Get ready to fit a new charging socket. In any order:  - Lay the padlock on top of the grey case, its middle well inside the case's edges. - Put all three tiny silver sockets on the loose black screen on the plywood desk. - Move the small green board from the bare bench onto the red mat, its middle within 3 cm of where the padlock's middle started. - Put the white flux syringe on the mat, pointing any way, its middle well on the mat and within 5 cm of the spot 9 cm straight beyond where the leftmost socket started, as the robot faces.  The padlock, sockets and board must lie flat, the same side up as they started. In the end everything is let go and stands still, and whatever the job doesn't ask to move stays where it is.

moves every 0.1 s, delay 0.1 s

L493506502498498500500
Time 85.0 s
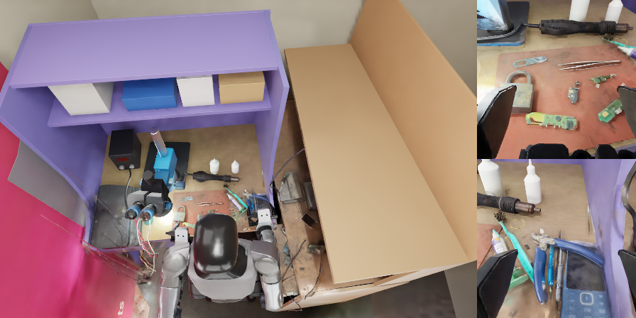C560 R522780353486532594599498515081e529764265 L451784337515531594599499485082e444753251

L486513505496496501500
L478521506493493501500
L476522505492492501500
L478519504493493501500
L481517503494494501500
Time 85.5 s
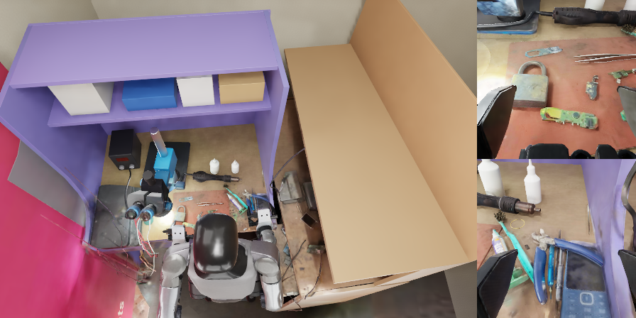C560 R522780353486532594599498515081e529764265 L446789340509536593600499491082e444756253

L483514502495495501500
L486512502496495501500
L488510502496496501500
L490508501497497501500
L490507501497497501500
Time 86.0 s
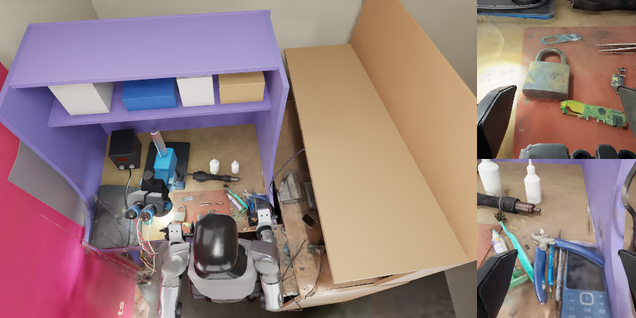C560 R522780353486532594599498515081e529764265 L441794341503541591600499497082e443759255

L490507501497497501500
L490507501497497501500
L490507501497498501500
L492505500
L494503500
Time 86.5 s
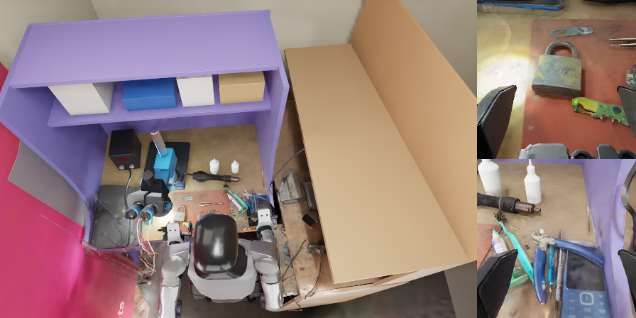C560 R522780353486532594599498515081e529764265 L438797342501544590600499500082e442760257

L496501499
L497501500
L497500500
L497500500
L497500500
L497500500
L497500500
L497500500
L498500500
L498500500
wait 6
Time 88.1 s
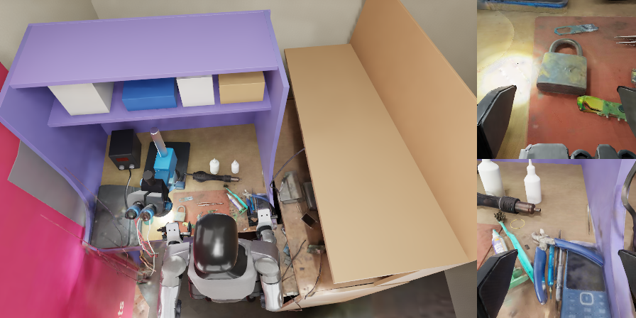C560 R522780353486532594599498515081e529764265 L437797341500545589600499500082e442760257

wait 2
L500503505
L500506511
L499509514
L498510512
L498508509
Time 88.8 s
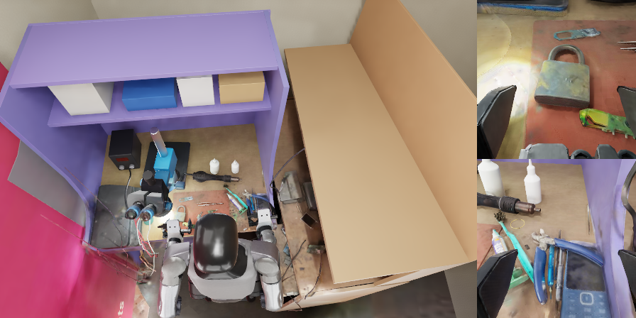C560 R522780353486532594599498515081e529764265 L437799346500544590600499500082e441763260

L499506508499499500484
L499504507500499500484
L499504507500499500491
L500503505
L500502506
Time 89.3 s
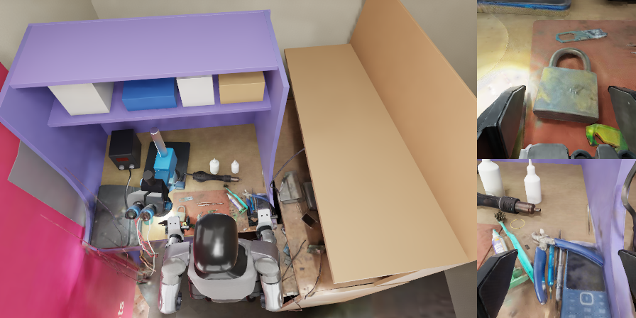C560 R522780353486532594599498515081e529764265 L437801349500545590600499500067e441766264

L500502507
L500502505499500500460
L500501502500500500460
L500501500500500500460
L500500500500500500460
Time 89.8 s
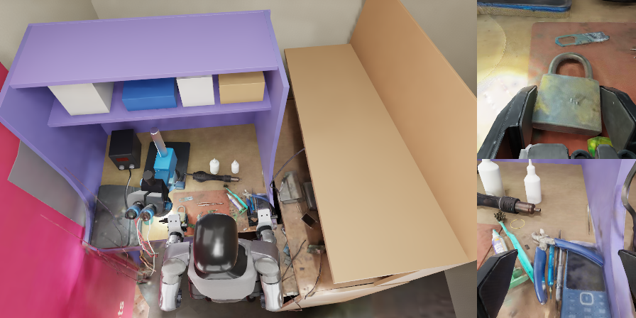C560 R522780353486532594599498515081e529764265 L437801351500545589600499500048e440767266

L500500500500500500460
L500500500500500500460
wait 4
L500495497
L500490495
L501486490500497500490
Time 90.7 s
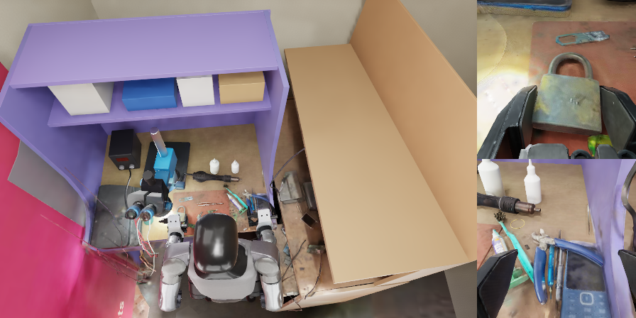C560 R522780353486532594599498515081e529764265 L436801350500546589600499500048e441766264

L503482487502494500490
L506483477503491500490
L509485470503491500490
L508485473504493501490
L507484474505493501490
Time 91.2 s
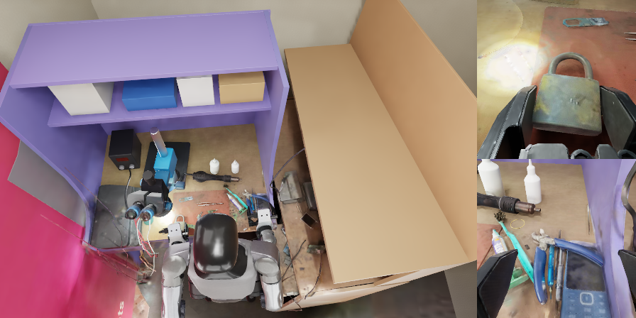C560 R522780353486532594599498515081e529764265 L437798338490549587599499512048e446759255

L505484471505492500490
L504485467504492500490
L500485468505494500490
L496487467504496500490
L493489467504497499490
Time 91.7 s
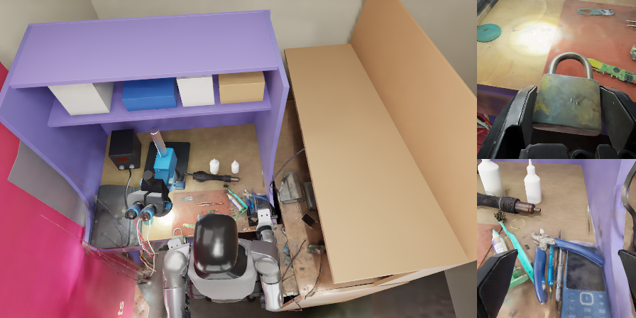C560 R522780353486532594599498515081e529764265 L437794322478547585597501524048e453745246

L488489469504498499490
L482491468503498499490
L479491468
L473492471
L468493474
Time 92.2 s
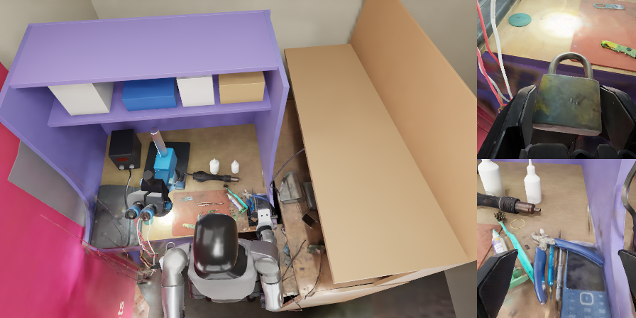C560 R522780353486532594599498515081e529764265 L432791308477546586596499526048e452734243

L464493476
L461494480501500501490
L457494485500502502490
L455495488500502502490
L454495491500502502490
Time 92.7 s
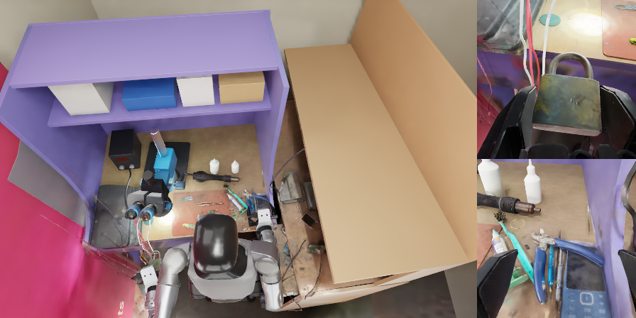C560 R522780353486532594599498515081e529764265 L417789300481545587597498523048e443731243

L453495493500501502490
L453494495500502502490
L452494494500502502490
L451495494499502502490
L450495493499501503490
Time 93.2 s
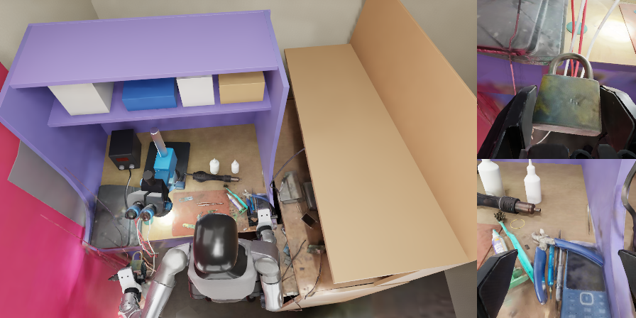C560 R522780353486532594599498515081e529764265 L400788299488544589599496515048e432733248

L450495496499498503490
L450494498499495503490
L451494500498494502490
L457495509498490502490
L462496518499486502490
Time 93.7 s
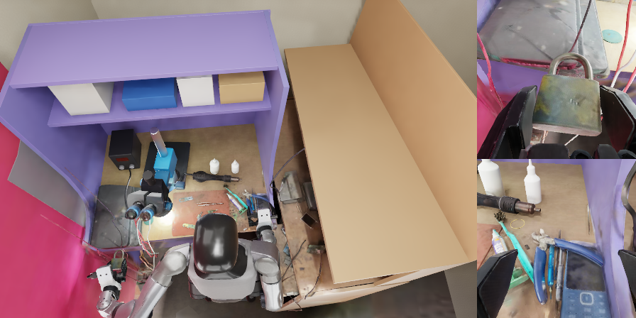C560 R522780353486532594599498515081e529764265 L382788302488544589599496516048e423739254

L469497523499485502490
L475497530500490502490
L479498533500494502490
L482498533500496503490
L486499518499497502490
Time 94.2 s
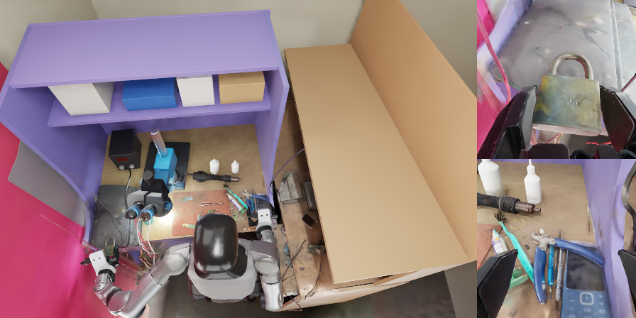C560 R522780353486532594599498515081e529764265 L372788315477545586596497528048e417740260

L488500513499499502490
L489500514
L489499516
L490499512499500503490
L490498508499500503490
